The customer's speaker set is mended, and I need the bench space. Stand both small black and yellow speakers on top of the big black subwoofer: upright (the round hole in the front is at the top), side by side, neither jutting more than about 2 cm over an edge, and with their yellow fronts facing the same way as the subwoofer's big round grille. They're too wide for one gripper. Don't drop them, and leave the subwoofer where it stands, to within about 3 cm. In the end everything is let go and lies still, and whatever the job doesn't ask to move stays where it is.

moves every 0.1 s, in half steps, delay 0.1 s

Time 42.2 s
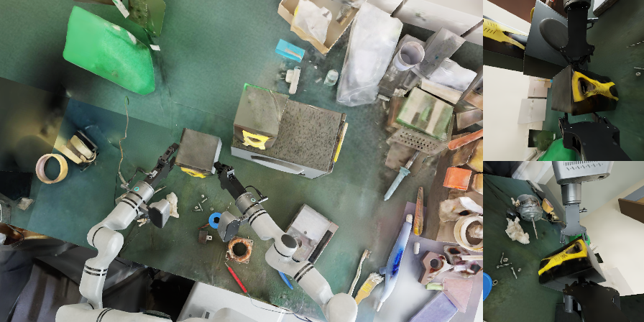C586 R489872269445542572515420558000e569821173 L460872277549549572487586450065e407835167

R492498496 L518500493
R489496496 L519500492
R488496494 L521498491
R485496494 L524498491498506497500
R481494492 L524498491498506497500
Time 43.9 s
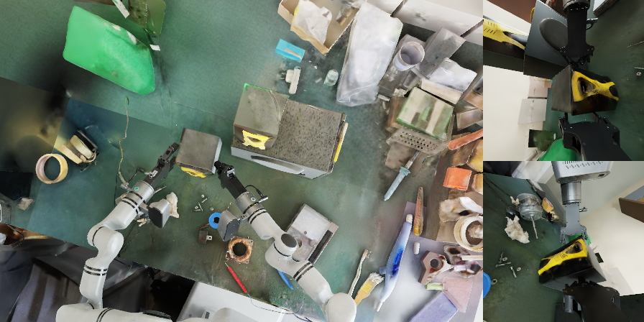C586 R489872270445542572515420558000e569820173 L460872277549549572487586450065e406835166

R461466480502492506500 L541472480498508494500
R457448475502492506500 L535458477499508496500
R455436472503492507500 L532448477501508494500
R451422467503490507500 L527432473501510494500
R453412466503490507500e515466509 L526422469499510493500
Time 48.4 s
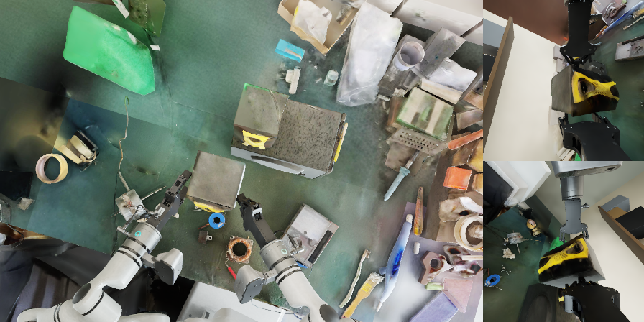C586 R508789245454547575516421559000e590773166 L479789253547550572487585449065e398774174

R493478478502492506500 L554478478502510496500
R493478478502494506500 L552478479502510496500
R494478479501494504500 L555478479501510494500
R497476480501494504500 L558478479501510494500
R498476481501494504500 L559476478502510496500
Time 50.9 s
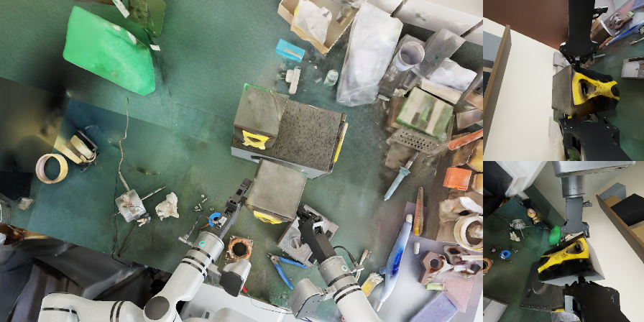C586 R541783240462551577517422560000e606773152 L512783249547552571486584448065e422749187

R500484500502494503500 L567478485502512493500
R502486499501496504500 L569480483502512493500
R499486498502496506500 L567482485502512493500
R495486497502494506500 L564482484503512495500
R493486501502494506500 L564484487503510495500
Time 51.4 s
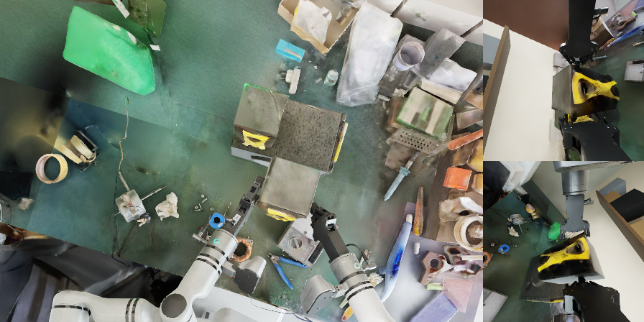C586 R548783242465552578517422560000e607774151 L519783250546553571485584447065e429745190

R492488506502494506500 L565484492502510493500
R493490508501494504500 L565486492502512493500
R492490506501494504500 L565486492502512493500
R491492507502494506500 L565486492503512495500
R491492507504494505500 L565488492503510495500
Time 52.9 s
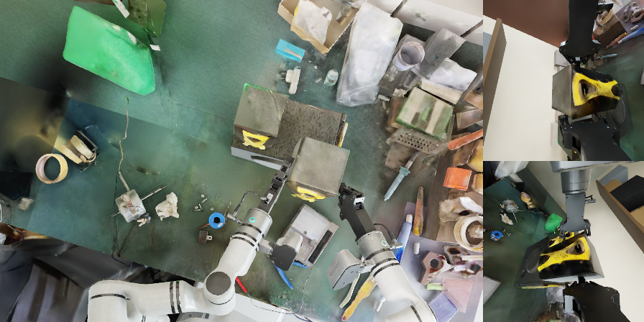C586 R564787253469553579517421560000e607778153 L534787262543553573486584448065e447741195

R475496523504492505500 L556494499502512493500
R472496522504492505500 L556494499503512495500
R472496522504492505500 L556494499503512495500
R472496522505492506500 L557496501502512493500
R468492518505492506500 L555494495502512493500
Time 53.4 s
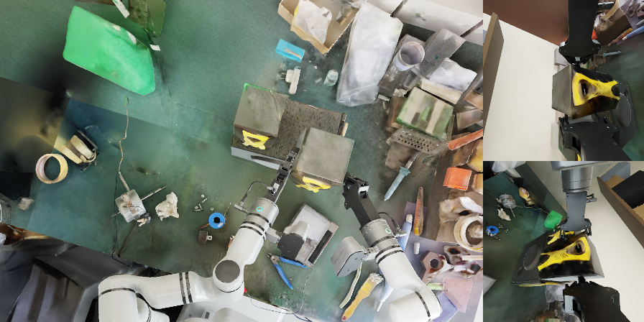C586 R567791260470553579516421559000e605780156 L538790269542553574485584448065e452742197

R467494516505492506500 L552496494502512493500
R468498521504492505500 L553496496502512493500
R465500523504492505500e483514524 L553498499502512493500
R465500523503492507500 L553500499502512493500
R463500522503490507500 L552500497502512493500
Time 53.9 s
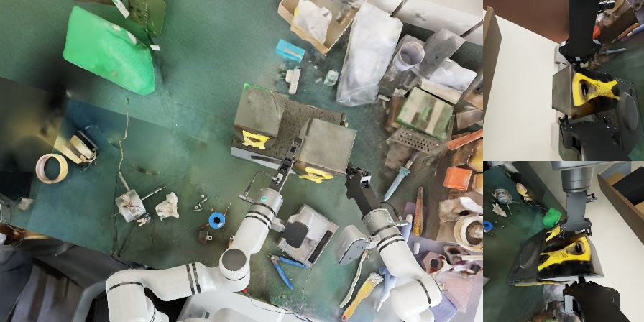C586 R569794265470553579516421559000e604782159 L539794273541553575486584448065e455743199

R463498522505490506500 L554500498502512493500
R461492516505492506500 L552494492502512493500
R460496514502492506500 L550496488502512493500
R458498515504490505500 L549498491502514493500
R458500515505490506500 L549500491502514493500
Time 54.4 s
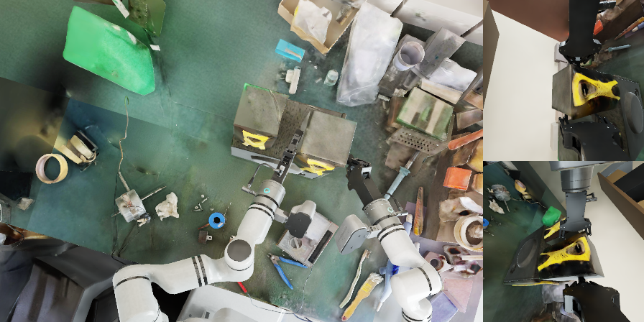C586 R570798270470553579516421559000e601784162 L540797279540552576486585449065e458744201

R457498514503492507500 L550500488502514493500
R460498511503492507500 L553498486502514493500
R460496511505490506500 L552496484502514493500
R459494510505490506500 L550494483502514493500
R459494507503492507500 L551496480502514493500
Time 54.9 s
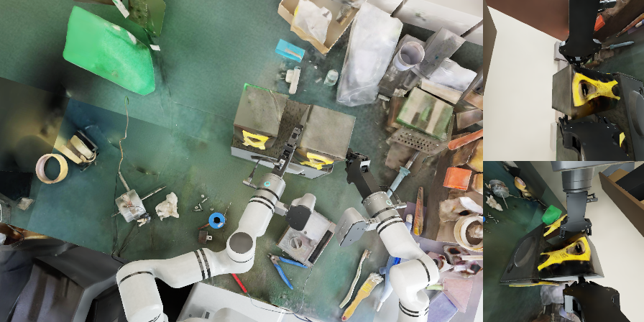C586 R570801274469552580515420558000e600786163 L540800282539551576486585449065e459745203

R458494505503492507500 L551496480502514493500
R458496502502492506500 L551496477501514494500
R458496502502492506500 L551496474501514494500
R458494502503492507500 L551494474501514492500
R458492502503492507500 L551494477502516493500
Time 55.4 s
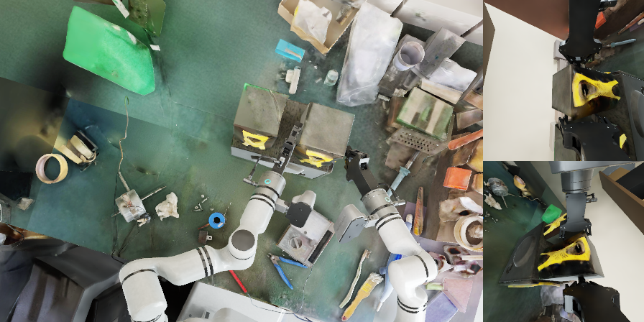C586 R570803275469552580516420558000e600787164 L540803283539551577487585449065e460746204

R460492501502490506500 L552492476501516494500
R457492501502490506500 L551492474501514494500
R456490499503492507500 L548492474502514493500
R453486499503492507500 L547490475502514493500
R456488499502490506500 L548490474501514494500
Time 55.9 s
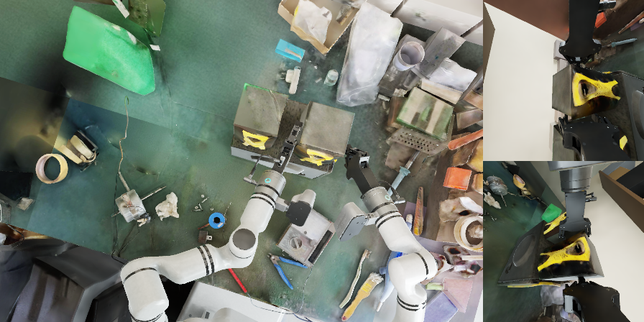C586 R570805275469552580516420558000e599788164 L541804283539551577487586450065e461746204

R458490498502490506500 L550490473501514494500
R456490497503492507500 L548492474501514494500
R455490498503492507500 L548494474501514494500
R455490498502490506500 L548494474501514494500
R458492498502490506500 L549494471501516494500
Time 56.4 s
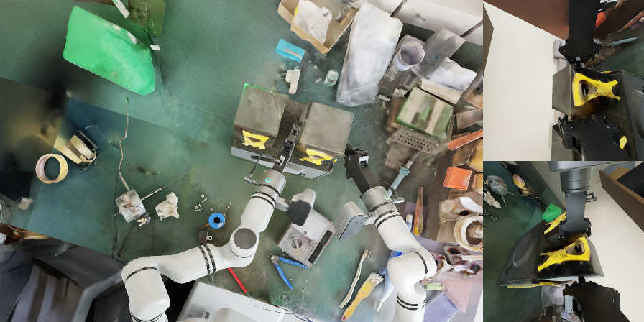C586 R571806276469552579515420558000e600789164 L541806284538551577487585450065e462746204

R456492497503492507500 L549492471501516494500
R456490497503492507500 L547492473499514493500
R456488497502490506500 L547492473499514493500
R456488497502490506500 L549490471501514494500
R456488497501492507500 L549490471501514494500
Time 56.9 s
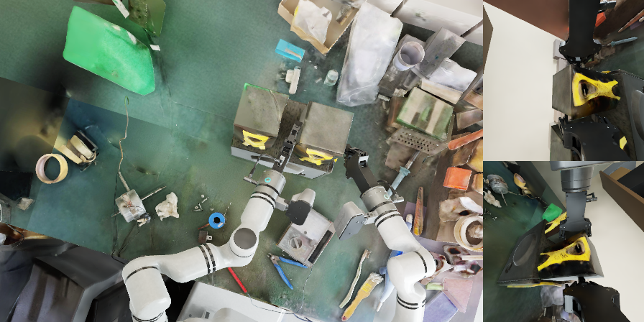C586 R570806276469552580515420558000e600789164 L541806284539551577487585450065e462746204

R456488497502492506500 L549490471501514494500
R456488497502492506500 L547490473501514494500
R456488497502490506500 L547490473501516494500
R456488497502490506500 L549490471501516494500
R455488495501492507500 L547490470501514494500
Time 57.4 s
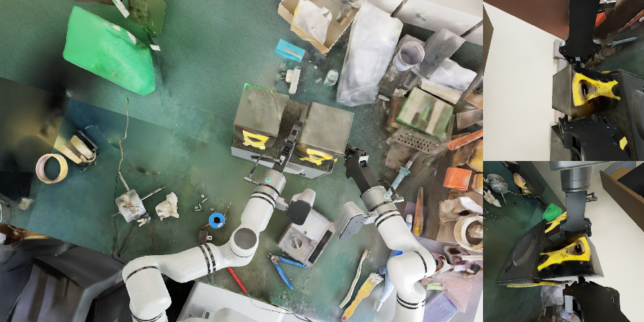C586 R571807276469552580516420558000e600789164 L541806284539551577487586450065e462746204

R455488495501492507500 L546490471499514496500
R455488495502490506500 L546490471499514496500
R456488497502490506500 L547490470499514493500
R456488497502492506500 L547490470499514493500
R466492496501494504500 L538492477499512496500
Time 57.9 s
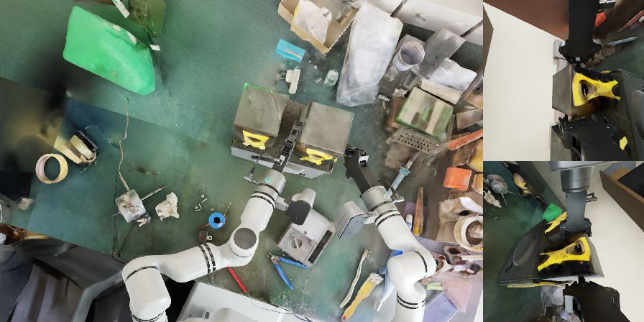C586 R571807276469552580516420558000e600789164 L541806284539551577487586450065e462746204

R476496496 L527496483500508497500
R476496496500494503500 L527496483500508497500
R485498497498498504500 L518498488499506498500
R495500497 L509498493
R496500498500498500500 L508500494499504498500
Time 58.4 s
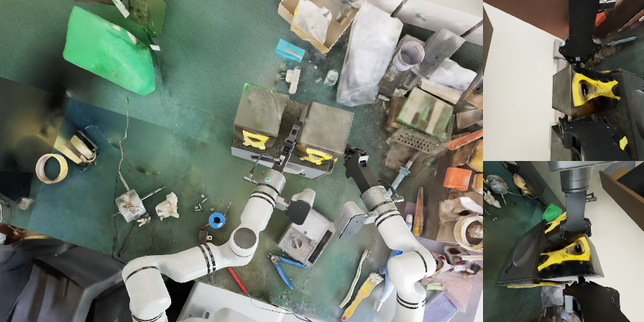C586 R571807276468552580516420558000e600789164 L541806284539551577486586450065e461746204

R505500496 L498500497
R513500494 L486500501
R512492483 L484492492
R509484473 L482482484
R502472460500502500540 L484472467
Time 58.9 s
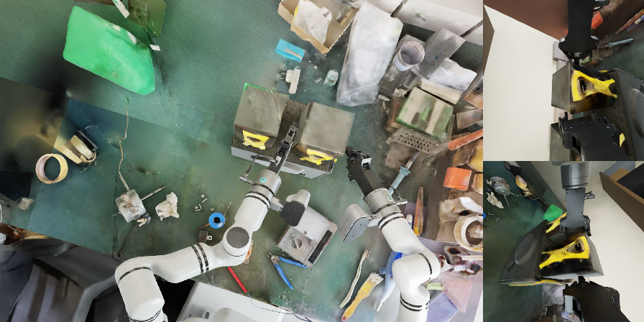C586 R572805273468552579515420558000e602789162 L538805282541551576486585450065e457745203

R503468452500502500540 L483464457
R505460442502500499540 L479456448
R507456435500500500538 L474450442
R506454434500500500525 L474450442
R504456435500500497513 L475450443
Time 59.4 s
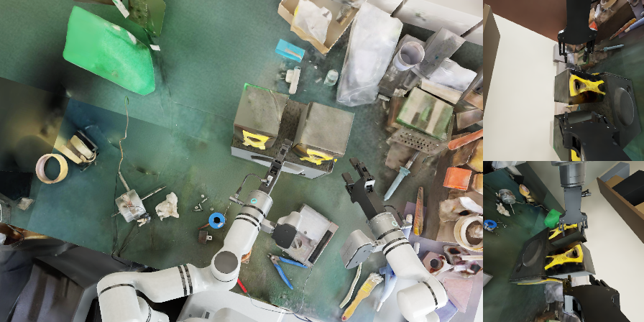C586 R571794257468552579516420558062e610785153 L532794267541551576486585450065e448742196

R505464445 L478458451
R504470453 L482464458
R503484475 L490480478
R503494490 L497492493
hold
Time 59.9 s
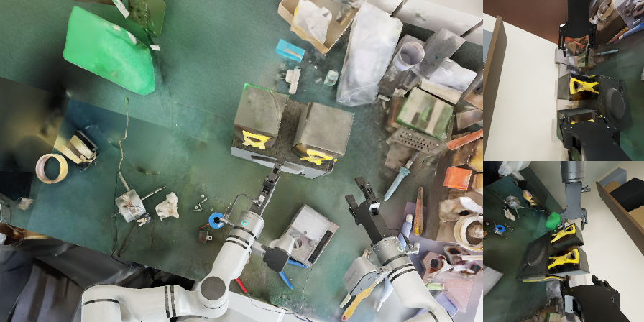C586 R572789250468552579515420558064e613782148 L529789261541551576486585450065e443741192

hold
hold
hold
hold
hold
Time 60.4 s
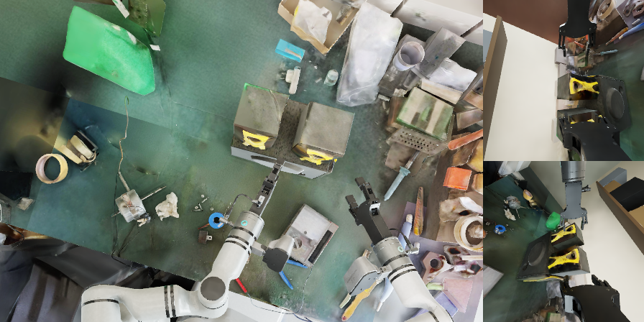C586 R572789249468552579515420558064e613782148 L529789261541551576486585450065e443741192

hold
hold
hold
hold
hold
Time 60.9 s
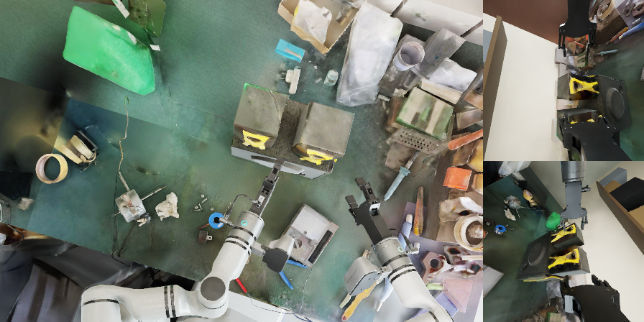C586 R572789249468552579515420558064e613782148 L529789261541551576486585450065e443741192

hold
hold
hold
hold
hold
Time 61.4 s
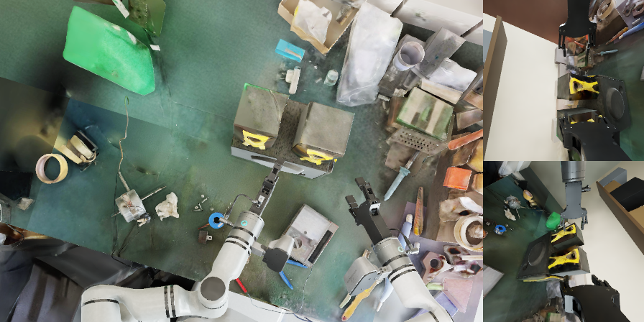C586 R572789249468552579515420558064e613782148 L529789261541551576486585450065e443741192

done
